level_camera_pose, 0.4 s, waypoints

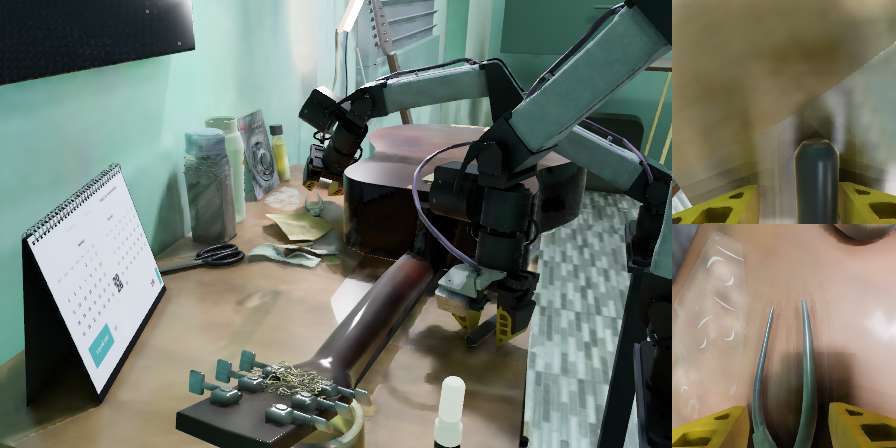R -29 393 1217, -34 81 48, 94 30 17, 37. L 199 419 694, -9 98 -16, -74 4 67, 37. Camera 433, 0 36 93, 100 -1 0
R493598554466581548594530517037 L550605423491598484426504567037

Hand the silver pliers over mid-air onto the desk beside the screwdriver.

R494603556466586539594529517036 L549580428464593502435473571039
